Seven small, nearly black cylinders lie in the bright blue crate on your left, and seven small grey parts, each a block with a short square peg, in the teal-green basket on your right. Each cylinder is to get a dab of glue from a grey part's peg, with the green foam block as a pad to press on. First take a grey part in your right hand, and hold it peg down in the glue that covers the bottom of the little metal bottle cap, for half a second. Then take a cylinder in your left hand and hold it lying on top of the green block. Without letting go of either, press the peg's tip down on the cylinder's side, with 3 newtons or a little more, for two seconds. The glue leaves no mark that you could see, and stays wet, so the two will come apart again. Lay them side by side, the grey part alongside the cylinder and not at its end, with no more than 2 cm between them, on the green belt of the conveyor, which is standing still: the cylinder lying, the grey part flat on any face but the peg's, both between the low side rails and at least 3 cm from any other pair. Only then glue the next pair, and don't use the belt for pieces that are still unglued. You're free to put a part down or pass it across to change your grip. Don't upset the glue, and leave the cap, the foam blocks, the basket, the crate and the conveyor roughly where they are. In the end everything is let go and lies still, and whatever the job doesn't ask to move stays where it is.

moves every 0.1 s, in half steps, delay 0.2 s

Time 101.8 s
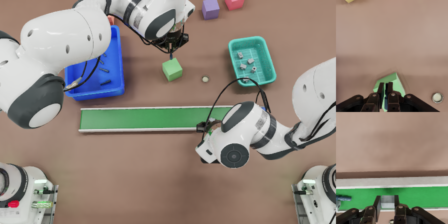C570 R537747331499585552400499499023e604595294 L499732398500600505600500503008e421622313

R506488504 L504506502
R504488504 L504504502
R502488502 L504502502
R500490502 L504500502
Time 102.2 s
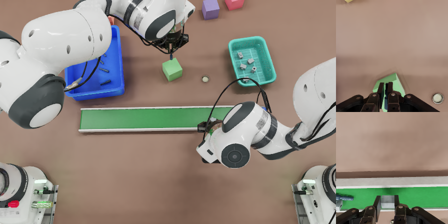C570 R538747331500585552400500499023e604595294 L499733398500600505600500503008e421623314

R500494500 L504498502
L504498504
L502498504
R500504498
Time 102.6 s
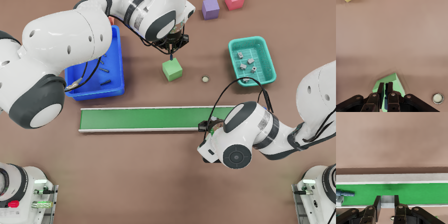C570 R538745332499584554400500498023e605594292 L499733398500600505600500503008e421623314

R498504498
R498504498
R498504498
R498504498
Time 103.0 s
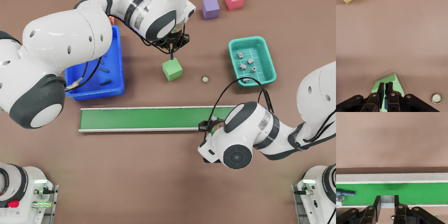C570 R538745332499584554400500498023e605594292 L500733399500600505600500503008e422623314

R498504498
R498504498
R498504498
R498504498
R498504498
R498504498
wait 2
R498506500
R498508502
R494514504
R492518508
R490522508
R488522510
R488522510
R488520512
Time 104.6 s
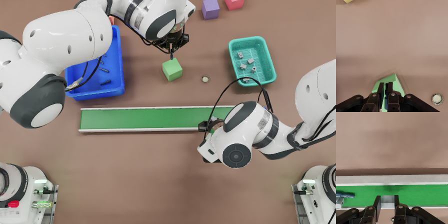C570 R538746331499585553400500499023e604595293 L500733398500600505600500503008e422623314

R488520512
R488520510
R490516510
R490514508
